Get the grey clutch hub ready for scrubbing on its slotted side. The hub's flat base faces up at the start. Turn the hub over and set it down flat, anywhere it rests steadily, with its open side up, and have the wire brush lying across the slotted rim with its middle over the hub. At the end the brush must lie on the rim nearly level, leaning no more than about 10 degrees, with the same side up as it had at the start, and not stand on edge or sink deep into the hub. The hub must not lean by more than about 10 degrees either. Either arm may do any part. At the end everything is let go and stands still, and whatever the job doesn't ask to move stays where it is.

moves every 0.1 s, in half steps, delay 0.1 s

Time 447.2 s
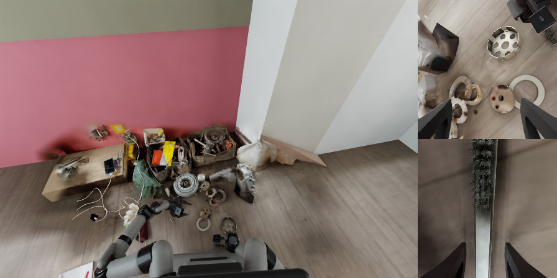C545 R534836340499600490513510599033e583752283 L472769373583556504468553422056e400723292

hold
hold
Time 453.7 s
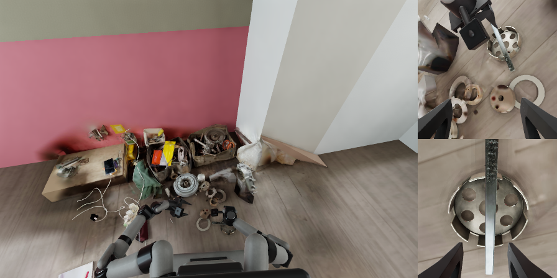C545 R531811373499600499510501600038e582742307 L472769373583556504468553422057e400723292

hold
hold
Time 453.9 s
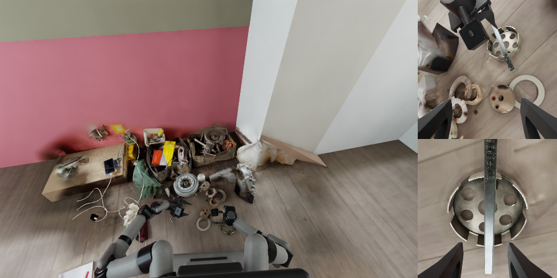C545 R531811373499600499510501600038e582742307 L472769373583556504468553422057e400723292

hold
hold
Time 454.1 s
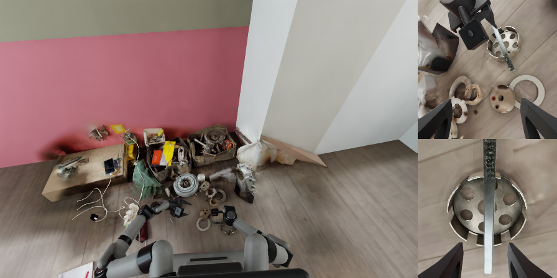C545 R531811373499600499510501600038e582741307 L472769373583556504468553422057e400723292

hold
hold
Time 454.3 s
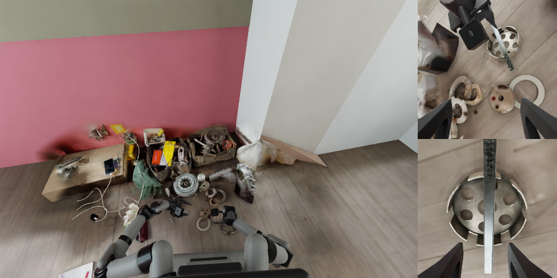C545 R531811373499600499510501600038e582741307 L472769373583556504468553422057e400723292

hold
hold
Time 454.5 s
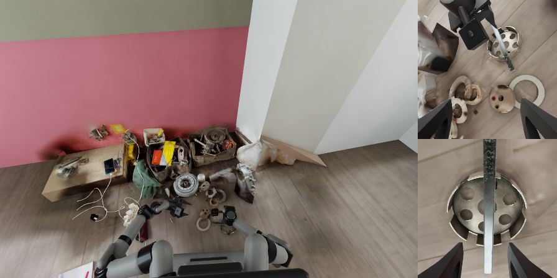C545 R531811373499600499510501600038e582741307 L472769373583556504468553422057e400723292

hold
hold
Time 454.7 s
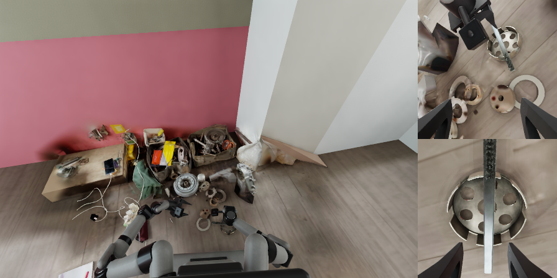C545 R531811373499600499510501600038e582741307 L472769373583556504468553422057e400723292

hold
hold
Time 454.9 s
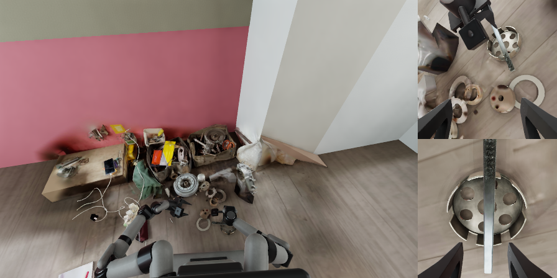C545 R531811373499600499510501600038e582741307 L472769373583556504468553422057e400723292

hold
hold
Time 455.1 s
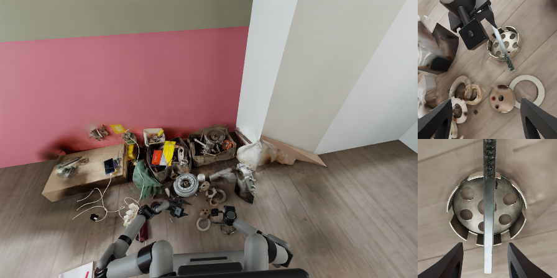C545 R531811373499600499510501600038e582741307 L472769373583556504468553422057e400723292

done
